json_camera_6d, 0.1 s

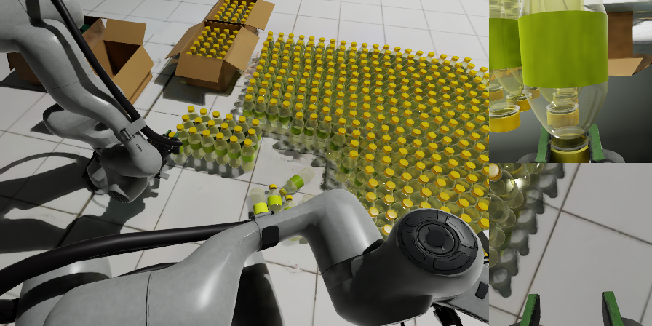R 355 242 528, 47 48 74, 16 78 -60, 52. L -280 -111 1053, 29 -63 72, -95 -26 16, 30. Camera 953, 0 -59 -81
{"right": {"position": [0.355, 0.242, 0.528], "rotation": [0.868, -0.405, -0.288, 0.164, 0.781, -0.603], "gripper": 0.052}, "left": {"position": [-0.280, -0.111, 1.053], "rotation": [-0.084, 0.734, 0.674, -0.952, -0.259, 0.163], "gripper": 0.030}}

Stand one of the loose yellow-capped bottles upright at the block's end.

{"right": {"position": [0.355, 0.242, 0.528], "rotation": [0.868, -0.405, -0.288, 0.164, 0.781, -0.603], "gripper": 0.052}, "left": {"position": [-0.279, -0.105, 1.065], "rotation": [-0.094, 0.735, 0.671, -0.959, -0.247, 0.137], "gripper": 0.052}}
